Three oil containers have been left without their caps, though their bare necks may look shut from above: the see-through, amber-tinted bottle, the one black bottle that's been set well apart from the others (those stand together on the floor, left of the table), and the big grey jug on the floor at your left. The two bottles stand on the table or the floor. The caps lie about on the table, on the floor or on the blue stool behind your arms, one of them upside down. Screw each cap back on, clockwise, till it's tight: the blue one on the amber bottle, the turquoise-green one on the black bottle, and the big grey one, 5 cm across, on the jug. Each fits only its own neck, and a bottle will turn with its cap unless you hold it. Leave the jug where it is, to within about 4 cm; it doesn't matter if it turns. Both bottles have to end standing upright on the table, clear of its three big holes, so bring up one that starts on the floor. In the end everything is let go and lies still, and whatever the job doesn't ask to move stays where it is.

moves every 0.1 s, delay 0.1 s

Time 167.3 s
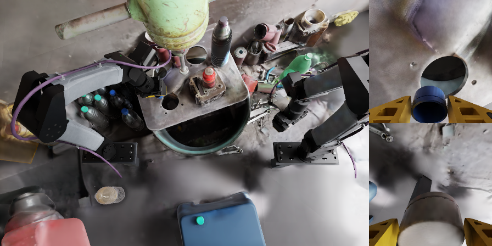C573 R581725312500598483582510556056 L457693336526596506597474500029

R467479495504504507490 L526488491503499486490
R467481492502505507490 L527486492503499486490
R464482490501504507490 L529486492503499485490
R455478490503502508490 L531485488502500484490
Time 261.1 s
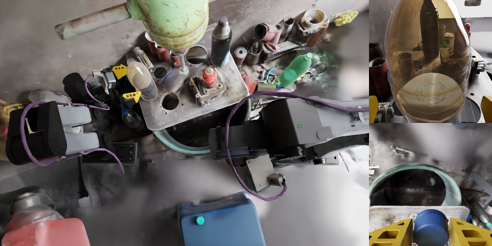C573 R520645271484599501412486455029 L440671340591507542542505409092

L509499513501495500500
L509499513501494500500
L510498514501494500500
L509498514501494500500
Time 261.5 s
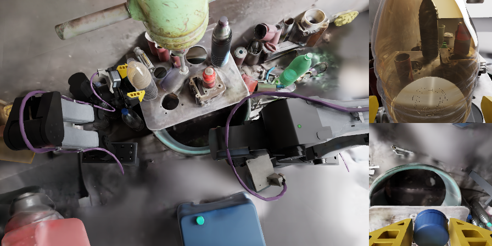C573 R520645271484599501412486455029 L444672341591507541541504409092

L507499513501494500500
L506499512500495500500
L506499510499496500500
L507500509498496499500
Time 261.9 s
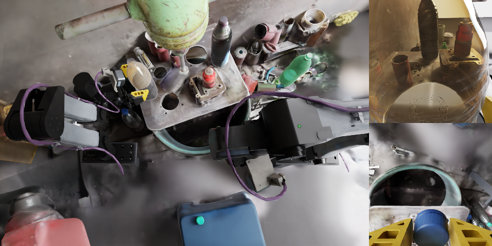C573 R520645271484599501412486455029 L447672342591508541541504409092

L507501509498497499500
L505501510499496499500
L502498510500496500500
L501495510502496500500
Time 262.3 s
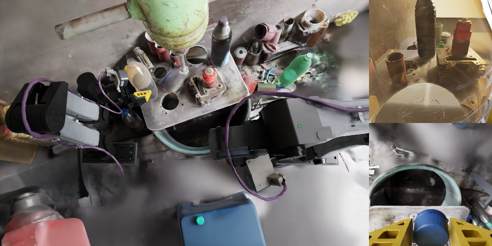C573 R520645271484599501412486455029 L449674342591508540540500408092

L500495509502496500500
L500495509502496500500
L500495509502496500500
L500495508502497500500
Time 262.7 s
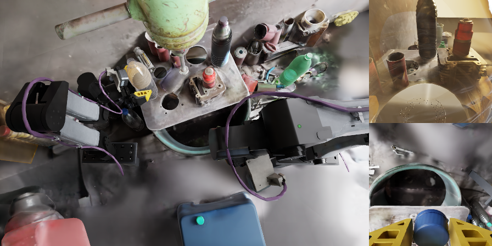C573 R520645271484599501412486455029 L449674343591508541541500409092

L500495507
L500496505
L500497503
L500498501
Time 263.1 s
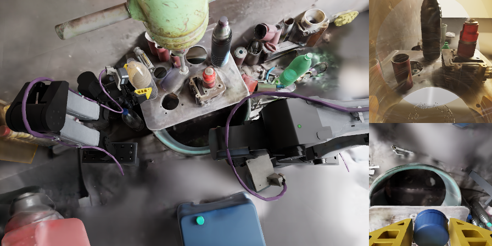C573 R520645271484599501412486455029 L449673344590508543543501410092

hold
hold
L500500499500500500491
L500500499499500500491
L500500499500500500482
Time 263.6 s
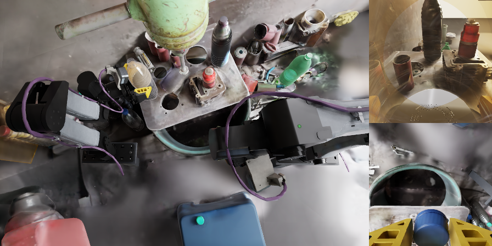C573 R520645271484599501412486455029 L449673345590508543543502410086

L500500499500500500482
L500500500500500500482
L500500500500500500482
L500500500500500500482
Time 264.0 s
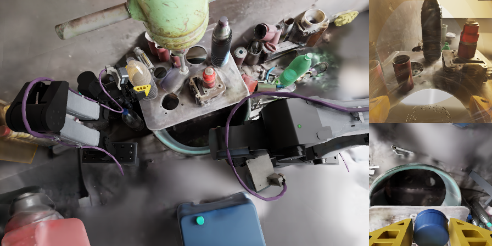C573 R520645271484599501412486455029 L449673345590508543543502410070

L500500499500500500482
L500500499500500500491
L500500499500500500491
L500500500500500500491
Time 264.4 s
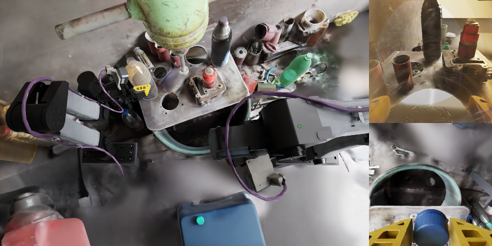C573 R520645271484599501412486455029 L449673345590508543543502410069

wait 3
L501498499498499500490
L501496499496499501490
L509489494497500501490
L517483489499502500490
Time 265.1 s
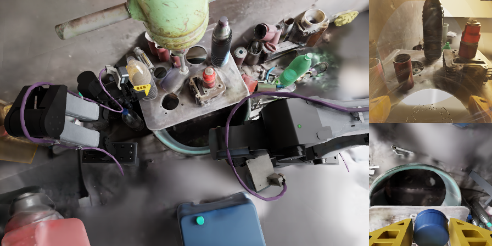C573 R520645271484599501412486455029 L449672344589510544545500411069

L527481483502505499490
L531483480502506499490
L528487481502505499490
L528488480503505499490
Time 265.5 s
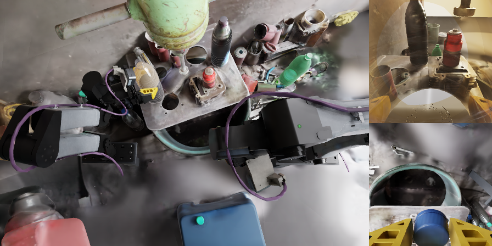C573 R520645271484599501412486455029 L457668339592510538539500408069

L527489479504505498490
L530488476505505497490
L520487485505503497490
L519484486506502496490
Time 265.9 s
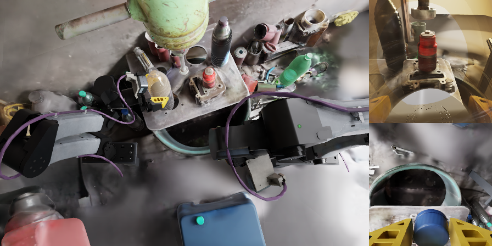C573 R520645271484599501412486455029 L469668329596512527527498404069

L521481484507503495490
L528480477507505494490
L522480482507504494490
L521480485506503493490
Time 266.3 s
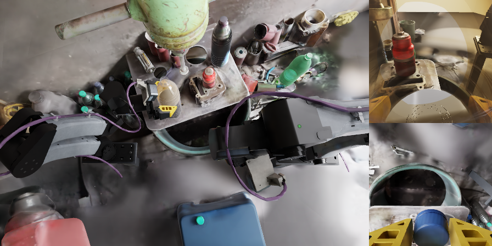C573 R520645271484599501412486455029 L477669321597514519520498402069

L524480484506503492490
L530479478505505492490
L525476484506504491490
L526471488507502488490
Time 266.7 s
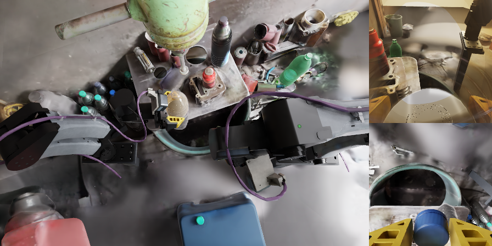C573 R520645271484599501412486455029 L483672313598517513514496401069

L530470487506502488490
L536472480505504488490
L528472486505503488490
L528474488504501488490
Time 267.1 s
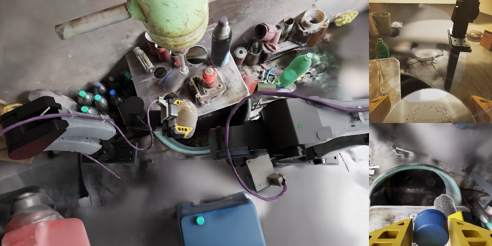C573 R520645271484599501412486455029 L491675303598521504505495400069

L531472487505500487490
L537472481505501486490
L531468486505501485490
L530470488504500485490
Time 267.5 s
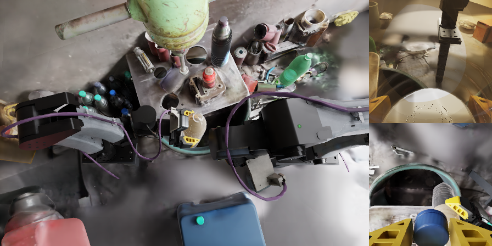C573 R520645271484599501412486455029 L497680295596526499500494400069

L532473487504499485490
L537478480504500486490
L532474483504500485490
L531473484503499485490
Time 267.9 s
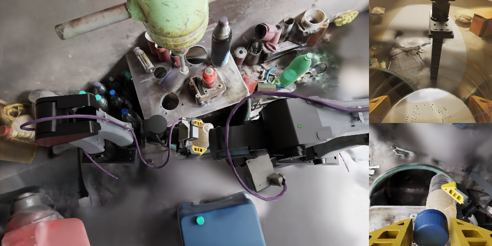C573 R520645271484599501412486455029 L503685288595531496497495400069

L533473483503498484490
L537476481503498484490
L532475482502499484490
L528473486502499484490
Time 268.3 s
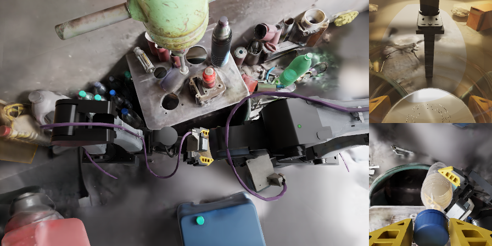C573 R520645271484599501412486455029 L509690280594534494495498400069

L525470490501499484490
L526470489501499484490
L524470489500500484490
L522472490500500484490
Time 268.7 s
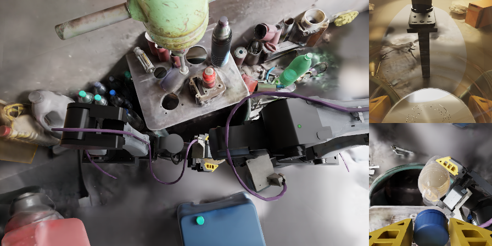C573 R520645271484599501412486455029 L512692276594535494493500400069

L520472493499500484490
L520471493499500484490
L521468493499500484490
L522467492499500483490
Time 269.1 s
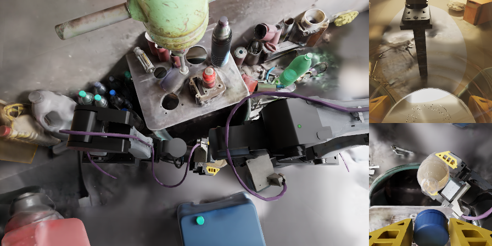C573 R520645271484599501412486455029 L513694274593536493492501400069

L521468492499500484490
L519470495499499485490
L516469498499499485490
L516469499499499485490
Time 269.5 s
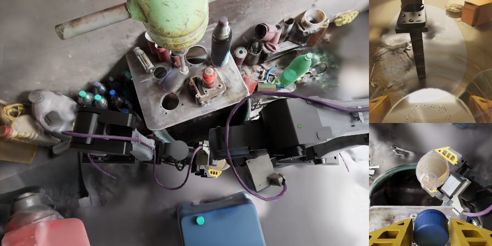C573 R520645271484599501412486455029 L515694272593535492491501400069

L516470500499499485490
L516469500498499485490
L514470499498499485490
L511471499498499486490
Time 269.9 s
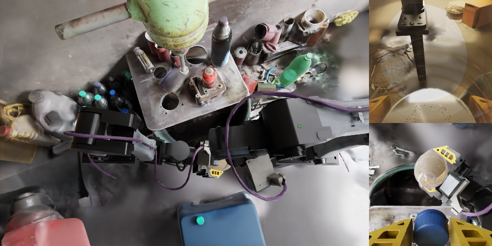C573 R520645271484599501412486455029 L516693272594533493492501400069

L508475499499500488490
L505481499499500491490
L504485499499500493490
L502490499499500495490
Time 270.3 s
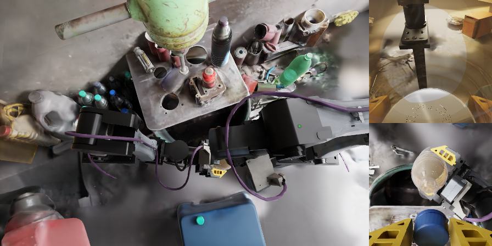C573 R520645271484599501412486455029 L518688272596525493492502400069

L501494499
L500498500
hold
hold
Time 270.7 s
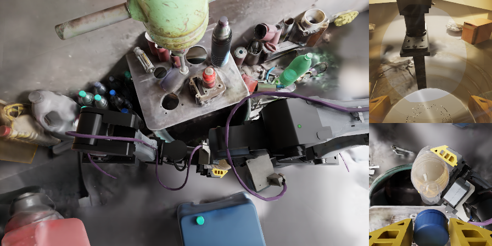C573 R520645271484599501412486455029 L519686272597521493492502400069

L500502500
L500502500
L500502500
L500502500
hold
R500506499
R500512498500500499490
R500520497
R499522496
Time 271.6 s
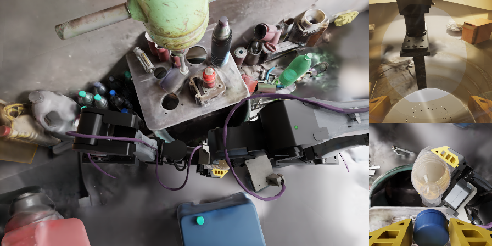C573 R520648271485599501412487455029 L519686272597521493492502400069

R498517496
R497512496
R497508497
R498508498
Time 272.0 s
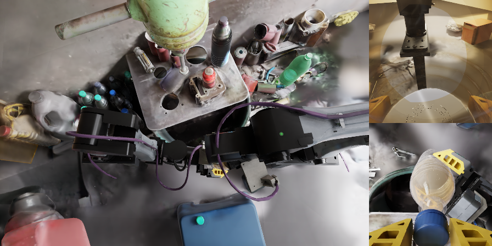C573 R520654271486599501411489455029 L519686272597521493492502400069

R499506498
R499506498
R499506498
R499507499
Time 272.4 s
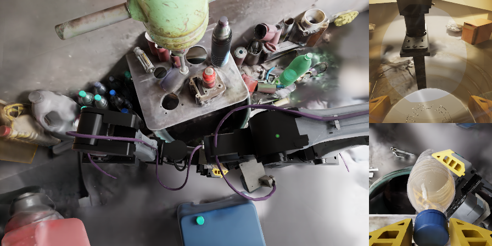C573 R519657271486599501412488455029 L519686272597521493492501400069

R499506499
R499504499
R499502499 L500496500
L500495500
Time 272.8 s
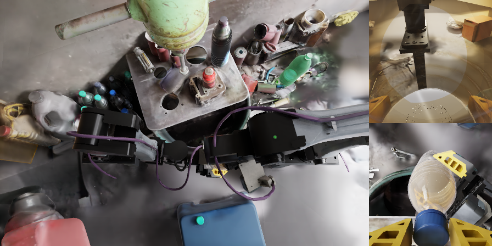C573 R519658271487599502411489455029 L519687272597523493493501400069

L500496500
L500496500
L500496500
L500496500
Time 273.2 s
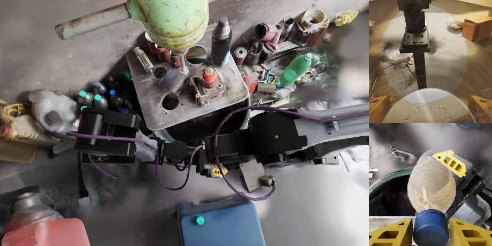C573 R519658271485599501412488455029 L519687272597523493493501400069

L500496500
L500496500
L500496500
L500496500
L500496500
L500496500
R499502499499507499506 L500496500
R498503499497515499500 L500496500
R498503499494532500500 L500496500
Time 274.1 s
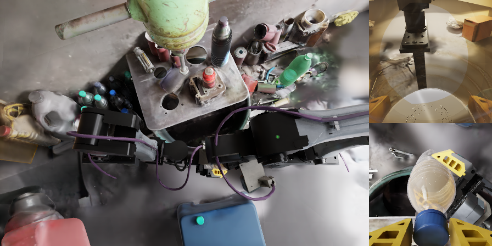C573 R519658271485599501410487458029 L519687272597524493493501400069

R498503499492546500500 L500496500
R498503499490557500500 L500496500
R499503499489562500500 L501496500
R500503499489565499500 L501496500
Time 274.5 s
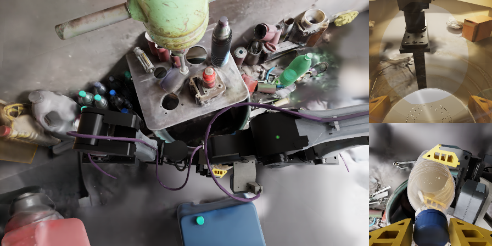C573 R519658271484599501402484491029 L519687272597523493493501400069

R501503499488566499500
R502503499488566498500
R503504499487566498500
R504504499487566498500 L499502500
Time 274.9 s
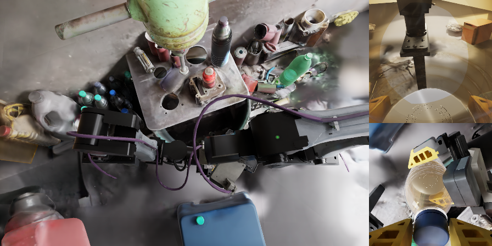C573 R518658271482598502416484552029 L519686272597521493493502400069

R504504498487567497500 L499502500
R505504499486567497500 L499502500
R505504499486567497500 L499502500
R506503499486567497500
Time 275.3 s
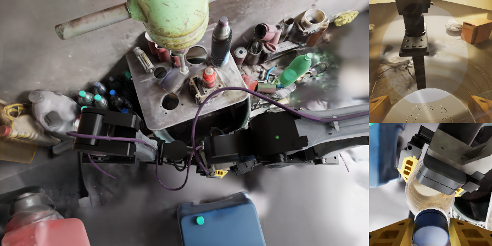C573 R517658271481598502471493596029 L519686271597521492492502400069

R506503499486568497500
R506503499486569497500 L500501502
R506503499486570497500 L500501502
R506503501485575497500 L500501506501497501490
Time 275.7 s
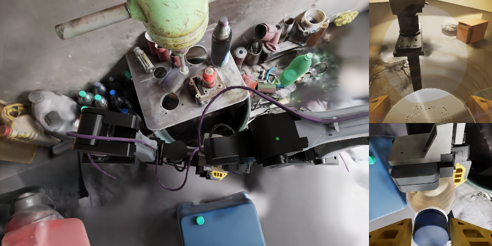C573 R517658270481598501527504596030 L519686269597521488488500401069

R506503502485577497500 L501501509502495501490
R506503502484578497500 L501501509502495501490
R506503501484576497500 L501501509502496501490
R506503501484578497500 L501501509502496501490
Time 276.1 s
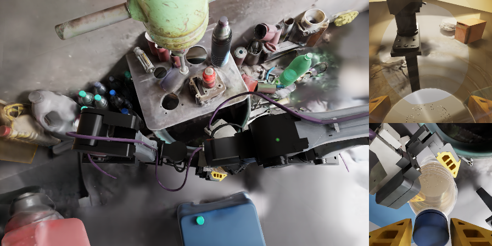C573 R517658270481598502578514561031 L519686268597522488487500401069

R505502501484578498500 L501501509502496500490
R505497500487558498500 L501501507501496500490
R506492500490541497500 L501501507501496500490
R505492499492526498506 L501501506
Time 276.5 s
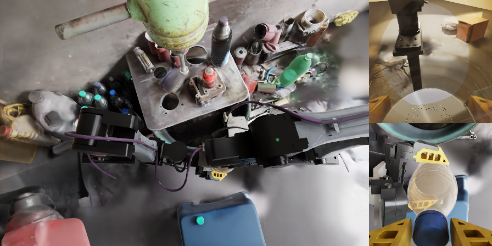C573 R517659271482598504598518508031 L519686269597522490489502401069

R503491498494517498500 L501501503
R502491497494511498500
R502491496494508498500
R502492496495506498500 L500501498498502501490
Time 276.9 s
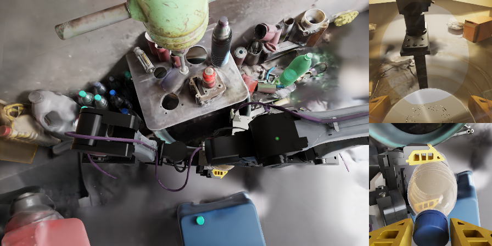C573 R518659272483598505598518493030 L519686271597522494493504400069

R502492496495505499500 L500501497498502501490
R502493495495503499500 L500502497498502501490
R502495495495502499500 L499504498498502502490
R502497495496501499500 L499506498498502502490
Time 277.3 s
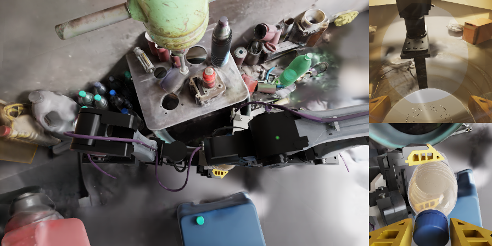C573 R518657272483599505598517490030 L519685271598521493493504400069

R501498496497500500500 L498507499499502503490
R501499496 L498508499499501503490
R501499498 L498508500
R501499498 L498508500
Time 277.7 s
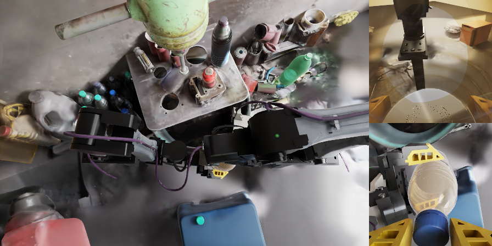C573 R518657271484599503598516487030 L520684270598520492491502400069

R501499498 L498508500
R501499498 L498508501
R501499498 L498507501
R501499498 L498507501
R501499498 L498507501
R501499498 L498507501
R501499498 L498507501
L498507501
L498507501
L498507501
L498506500
L498506500
L498506501
R501499499499499500516 L498506501
R501500499499499500517 L498506500
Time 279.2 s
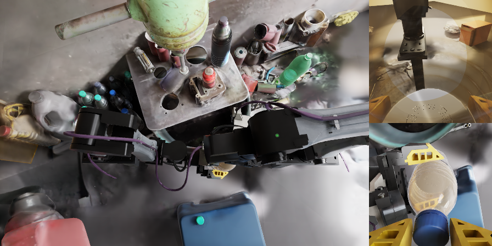C573 R518657271484599501598516487033 L519685271598521492491501400069

R500500503502500500510 L499503498
R500503512507501499500 L503489485502506495490
R500504514508502499500 L506479480501508491490
R499504514508501499500 L506478481501508490490
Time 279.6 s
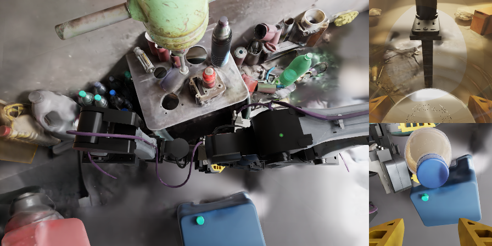C573 R518655267484598494598515488046 L517692276595530499499500400069

R502497513508501499500 L507478486501506490490
R505489512507501499500 L507479491501505491490
R510482515507501501500 L506482495501503493490
R515479518507500502500 L505487496500502495490
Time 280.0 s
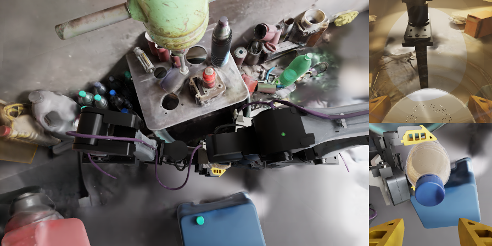C573 R519654268484599496598516488046 L518689273596526495494501400069

R517484531511499506505 L497489503499503497490
R516487542513498509505 L489490510497504499490
R510495553517498512509 L480489520496503500490
R504505556519497511506 L472486531496501500490
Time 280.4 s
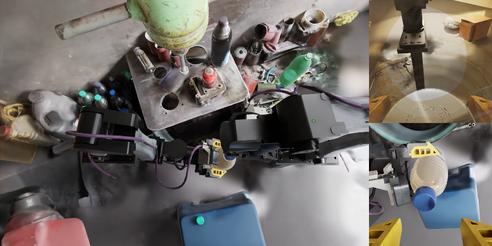C573 R524647275476597501597524490052 L518687272597524490490500401069

R495508550519496511500 L473485530496500500490
R488508549519496512506 L473483528496500499490
R486506550520496513506 L472483526496501499490
R486505551521496513500 L469486527496501500490
